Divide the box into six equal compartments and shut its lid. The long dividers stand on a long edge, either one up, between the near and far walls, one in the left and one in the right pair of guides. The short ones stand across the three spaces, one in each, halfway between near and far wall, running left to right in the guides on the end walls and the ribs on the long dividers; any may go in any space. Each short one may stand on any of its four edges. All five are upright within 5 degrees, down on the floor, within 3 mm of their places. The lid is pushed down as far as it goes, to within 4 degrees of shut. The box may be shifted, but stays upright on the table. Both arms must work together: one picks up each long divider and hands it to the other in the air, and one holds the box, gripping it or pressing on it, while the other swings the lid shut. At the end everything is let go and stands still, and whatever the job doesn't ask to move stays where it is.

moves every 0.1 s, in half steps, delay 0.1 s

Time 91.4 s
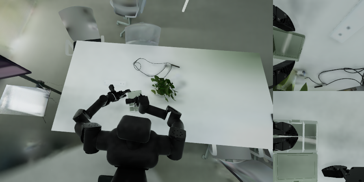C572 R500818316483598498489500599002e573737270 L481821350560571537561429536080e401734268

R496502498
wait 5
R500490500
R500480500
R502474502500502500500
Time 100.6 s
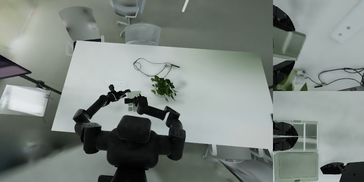C572 R498816315482598499495500600002e571738269 L481821351560571537561429536080e401734268

R492508498
R490508498
R492506498
R494504498
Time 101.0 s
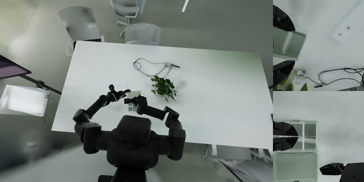C572 R497817315482598499495500600002e570739269 L481821351560571537561429536080e401734268

R496502500
hold
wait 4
R504502498498502502500 L496500502500506500500
R508504498498502506500 L490500502500510500500
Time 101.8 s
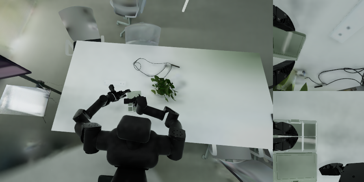C572 R496818315481598499495500600002e569739269 L481821350561571536561429536080e401733268

R512510500500500508500 L486500508500510500500
R510512500500500508500 L488500506500510500500
R508514498500502506500 L494500504
R506514500500502506500
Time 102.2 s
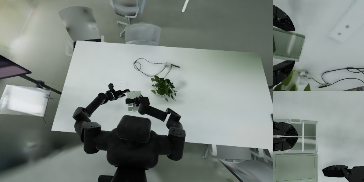C572 R497819315476597499495500600002e572740266 L478821351563571532563429532080e401732271

R504518498
R506520500
R504524498
R500526500
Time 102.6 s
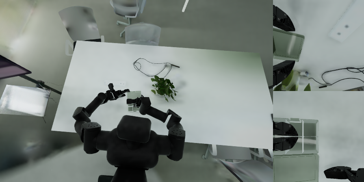C572 R497823315474596499496500600002e573741264 L478821351563571531563429532080e401732272

R502524498
R502522498
R502516500
R500510500
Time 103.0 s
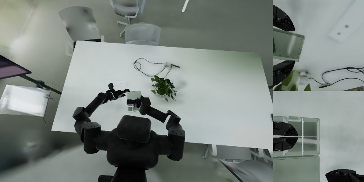C572 R498828315474596499496500600002e572741263 L478821351563571531563429531080e401732272

R500504500500500500520
R500500498500500500520e502494510
R500500500500500500515e504494510
R504498504500498498506
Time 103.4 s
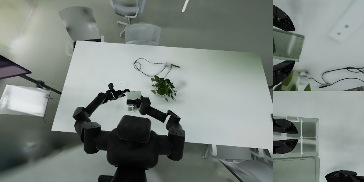C572 R497828314473596499496500600017e572741263 L478821351563571531563429531080e401732272

R504484502
R502470502
R502460500500500502500
R506458496500500504500
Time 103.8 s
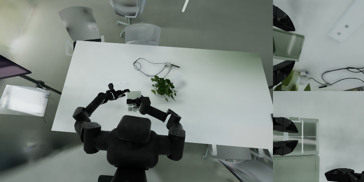C572 R497824314474596498496501600020e574740264 L478821351563571531563429531080e401732272

R524464486500500516500
R538468477501500528500
R561486463497502538500
R565494455497502546500
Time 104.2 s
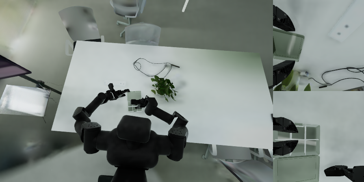C572 R502817311459591498495500600020e585738257 L478821351563571531563429531080e401732272

R575502457497504542500
R569504461497502538500
R551506473497502526500
R538508483496504514500
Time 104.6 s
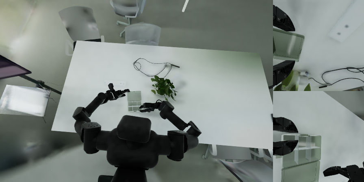C572 R514816302433574496494500600020e601733241 L478821351563571531563429531080e401732272

R514500494498502508500
R506502500
hold
hold
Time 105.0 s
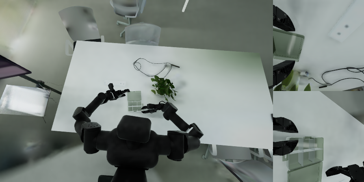C572 R517817301430571496495500600020e603732239 L478821351563571531563429531080e401732272

hold
hold
hold
hold
hold
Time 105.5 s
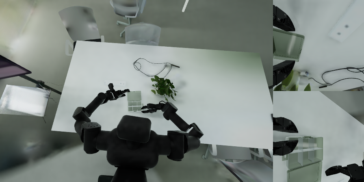C572 R517817301430571496495500600020e603732239 L478821351563571531563429531080e401732272

hold
R492514500 L508512504
R484530502 L514526508
R478536500 L522528508
R478536500 L520526510500498500500
R478534500 L520520510
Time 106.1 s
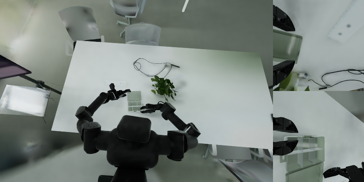C572 R514823302430571497496501600020e599735240 L481826352563571532563429531080e405733274

R480530498 L518518508
R484526498 L514514508
R486522500 L510512508
R490512500500500500480 L506508506
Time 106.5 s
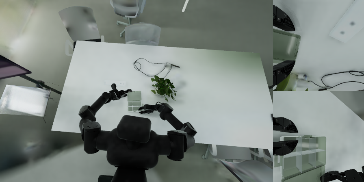C572 R510829301430571496496501600020e595737242 L484830354563571532563429532080e410735276

R496502500502500500480 L502502502
R500500500502500500488
hold
hold
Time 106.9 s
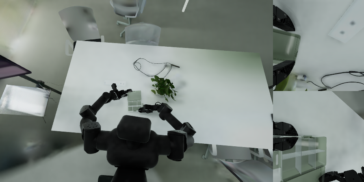C572 R509829302430571497496500600002e594738242 L485830354563571532563429532080e411735276

hold
L506480508
L508460514
L508436512
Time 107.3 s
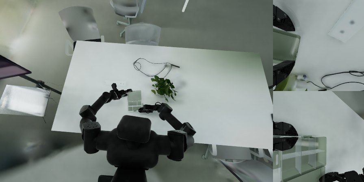C572 R509829302429571497496500600002e594738242 L485828355562571532564430532080e410735276

L506424508
L508420494
L508422482
L509430464
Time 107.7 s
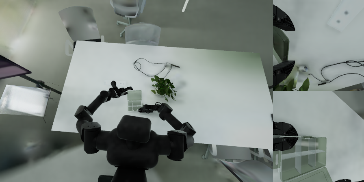C572 R510829302430571497496500600002e594738242 L486814355562571532564430532080e403732273

L511436454
L513450440498500502489
L513460432496500504489e475502450
L515474424494502506471e483506450
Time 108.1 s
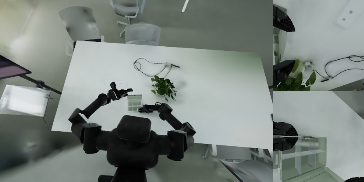C572 R510829302430571497496500600002e594738242 L487802345560573532565432533076e395730265

L514486420494500508476
L508504420494500510464
L506518420494500510475
L507530424494500510468
